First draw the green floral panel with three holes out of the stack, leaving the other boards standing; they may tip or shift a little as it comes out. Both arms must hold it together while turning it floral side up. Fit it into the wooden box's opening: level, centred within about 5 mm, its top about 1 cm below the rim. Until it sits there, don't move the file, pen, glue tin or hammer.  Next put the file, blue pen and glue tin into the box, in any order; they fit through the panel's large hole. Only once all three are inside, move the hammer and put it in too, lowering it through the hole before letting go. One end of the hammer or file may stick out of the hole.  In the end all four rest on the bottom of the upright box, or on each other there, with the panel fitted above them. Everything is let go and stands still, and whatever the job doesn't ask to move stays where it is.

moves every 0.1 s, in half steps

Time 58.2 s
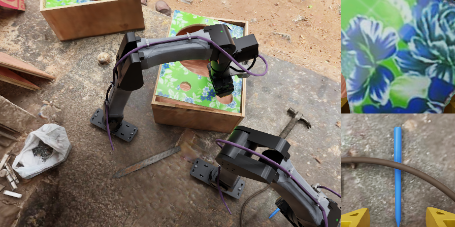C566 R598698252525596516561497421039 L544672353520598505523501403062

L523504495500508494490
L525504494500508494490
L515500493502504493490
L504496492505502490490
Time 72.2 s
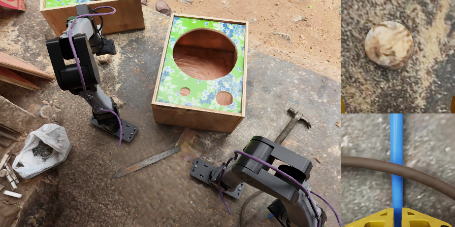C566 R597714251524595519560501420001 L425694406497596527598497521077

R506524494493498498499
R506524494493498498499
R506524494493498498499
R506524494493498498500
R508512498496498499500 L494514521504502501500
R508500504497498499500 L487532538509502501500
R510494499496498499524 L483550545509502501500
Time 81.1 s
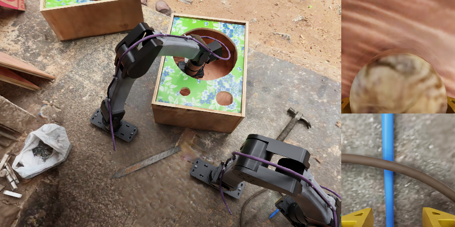C566 R599709249511599505561497421033 L518709388488596526599510510059

R485530500 L499498496498500501509
R480542504506502505500 L489500493497498505500
R478546509506500506500 L496476493496498508500
R478544511507500508500 L504450492495498510500
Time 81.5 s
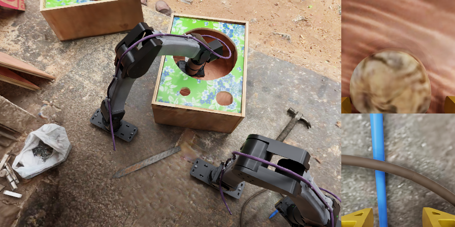C566 R599710248513599503560494420033 L519706389488596527599509510067

R479544513507500508500 L520414496496498508500
R477546514509500510500 L522400491497498509500
R476548516509500510500 L513396481497496509500
R478546515509500510500 L507400470499498509500
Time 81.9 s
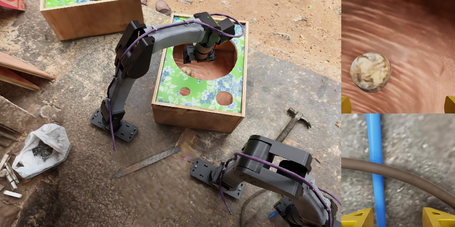C566 R599712248514599503560494420033 L527684392496595531599500511067

R474546517510500512500 L496406461501498508500
R474546517510500512500 L491406459506496505500
R472542517510500512500 L483406445508500499500
R472536517510500512500 L474400431510504493500
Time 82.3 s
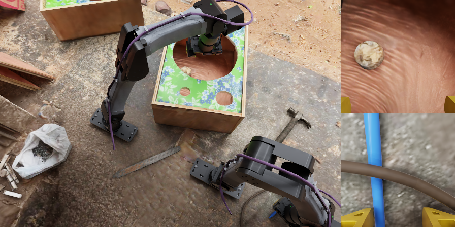C566 R599714248513599503560494420033 L529667386502594534600495509067

R474534517510498512500 L456420392507518496482
R474532519510498512500 L447442366503528497482
R474532517510498512467 L433480347496538508491
R474532517510498512467 L430508344492542515500
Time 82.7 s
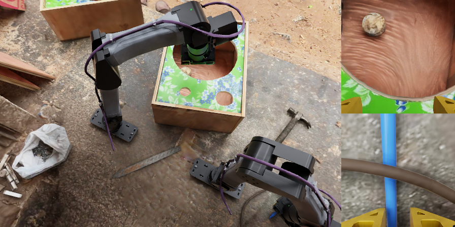C566 R598714250512599507560498420007 L522652364515592536599488490050

R483530507504500507487 L433526347491548518500
R484532503500500506500 L432532345491552518500
R484532501500500506500 L430538346490556516500
R485532500500500506500 L429544348490558514500
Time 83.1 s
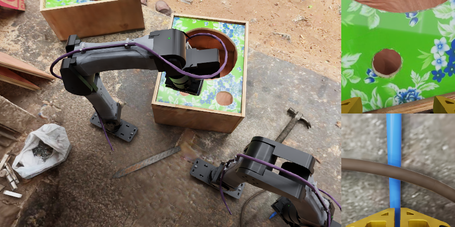C566 R598714250511599507560499420000 L511653338522593528592490461050

R484532503501500508500 L428560353490560514500
R484532503501500508500 L433574355490560514500
R482530504501500508500 L439592360489560512500
R482526504501500508500 L446604362490560509500
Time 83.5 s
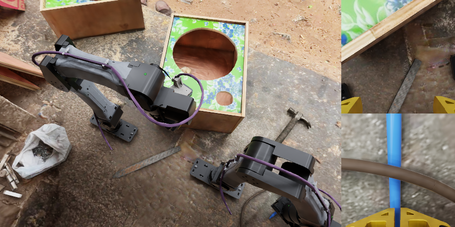C566 R598714250511599507560499420000 L498662316524596517571494430050

R482524504501500508500 L450620369490556507500
R482522504501500508500 L452628375489554506500
R484520503501500508500 L461640395491544505500
R484518503500500506500 L467646408491538505500
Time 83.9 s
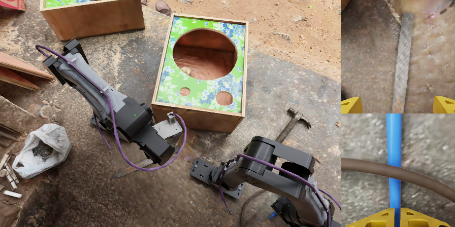C566 R598714250511599507560499420000 L488681299523597508546497411050

R484518503500500506500 L477634448496522508500
R484518503500500506500 L483624480501510510500
R484518503501500508500 L491588492503504510500
R484518503501500508500 L494556494502502506500
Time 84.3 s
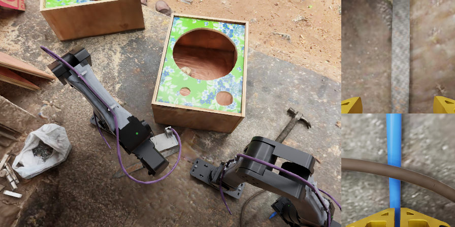C566 R598714250511599507560499420000 L485695297521598508541498409050

R484518503500500506500 L497534490
R484518503500500506500 L494530494502502506500
R484518503501500508500 L489530499502502508500
R484518503501500508500 L488532502505502509500
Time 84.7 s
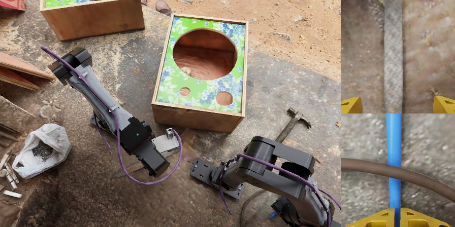C566 R598714250511599507560499420000 L486696295522597506541497409050

R484518501500500506500 L489528504504502507500
R484518503500500506500 L492518501502502506500
R484518503501500508500 L495506497
R484518503501500508500
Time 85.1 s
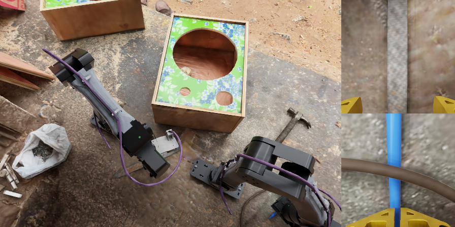C566 R598714250511599507560499420000 L485699296519598507540499409050

R484518503501500508500
R484518503501500508500
R484518503500500506500
R484518503501500508500
R484518503501500508500 L509524495497502497500
R484518503501500508500 L518546490494504494500
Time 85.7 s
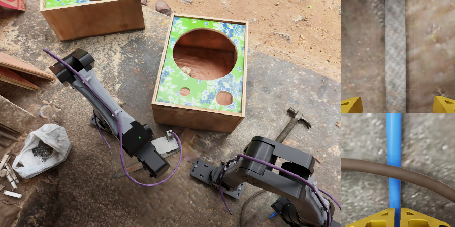C566 R598714250511599507560499420000 L485701295519598506539498408050

R484516503501500508530 L519568494496504495500
R484514503501500508530 L522572497497502497500
R482514508502500508519 L523558499
R472516519507498510500 L521544502497498497500
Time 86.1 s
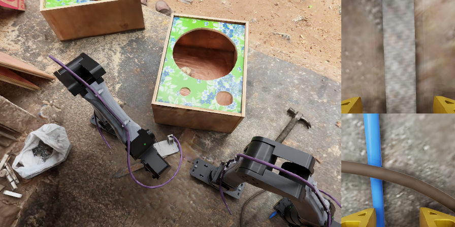C566 R599714248514599503560494420029 L485712297517598508537501407050

R472520519507498510500 L518526498496498495495
R472524519507498510500 L514518498497498497495
R472526519507498510500 L510514499
R472530519507498510500 L507516502
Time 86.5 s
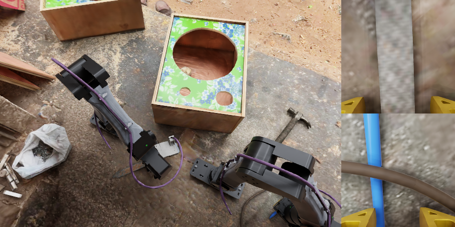C566 R599714248514599503559494420029 L486715296518598507536500407045

R472534519507498510500 L504522505
R472536519507498510500 L502526508
R469538522508498512500 L502526508
R467540523509498514500 L502526508
R467540523509498514500 L502526508
R467540523509498514500 L502526508
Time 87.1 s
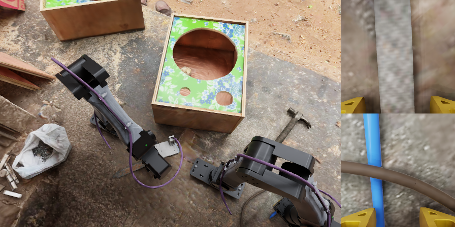C566 R599714248514599503559494420029 L486715296518598507536500407045

R467540523509498514500 L502526508501496502460
R467540521509500514500 L502528508501496502460
R467540521509500514500 L498526513503496503476
R500500500500500500500 L500500500500500500500
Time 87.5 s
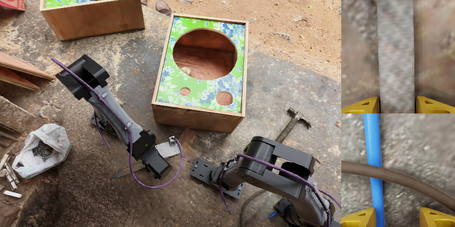C566 R599714248514599503559494420029 L486715295519598505536498407024

L500500500
R498500501 L498498501500500500514
hold
L502494499500500500496
L499496503500498500487
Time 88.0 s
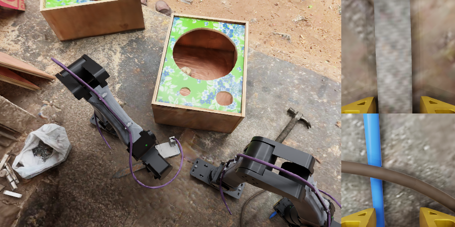C566 R599714248514599503559494420029 L487715295520598505536497407027

L499496503500498500494
L501496502
L501496502
R499492503 L501496502500498500476
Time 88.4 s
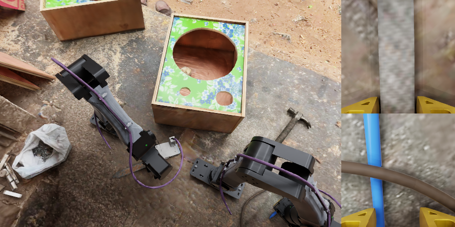C566 R599714248514599503559494420029 L486715295520598505536497407024

R495482504501500502500 L501496502500498500476
R497476503 L501496502500498500477
R497472503
R488476510506500505500
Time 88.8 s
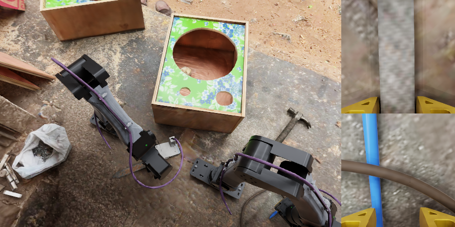C566 R600712247515599503559493420029 L486715295520598505536497407024

R481484519511498507500
R477490520511498509500 L501498502
R481490519511498507500
R486490515510498505500
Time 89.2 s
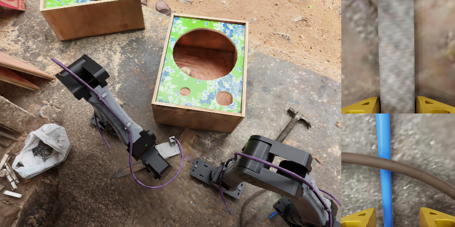C566 R598712249512599505560497420029 L486715295520598505536497407024

R492490513509498501500
R495490510507500502500
R495490510507498502500
R495490510506498500500
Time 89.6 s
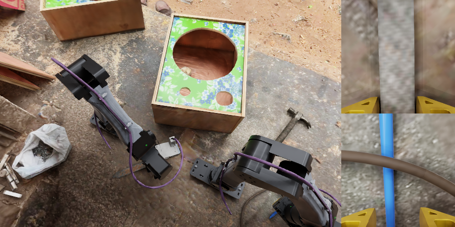C566 R598712249511599506560498420029 L486715295520598505536497407024

R495490510506498500500
R495492510
R498492507
R499496504
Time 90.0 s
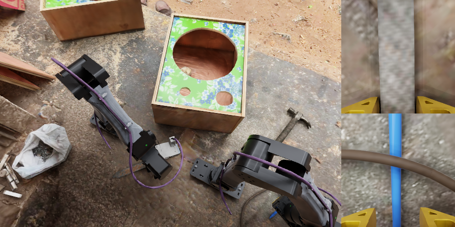C566 R597711250511599508560500420029 L486715295520598505536497407024

hold
hold
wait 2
L489472512506496505490
L480446523512494511490
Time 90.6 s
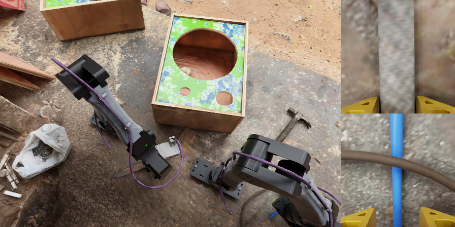C566 R597711250511599508560500420029 L486715295519598505536498407024

L484416524514490506490
L498392515512486498490
L518366509515480481490
L528352514519476469490
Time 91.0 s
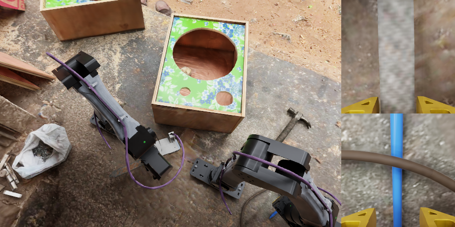C566 R597711250511599508560500420029 L486700296518598511541503409024

L536334535523472459490
L542324554523470453490
L545324582523472453490
L545330597522474455490
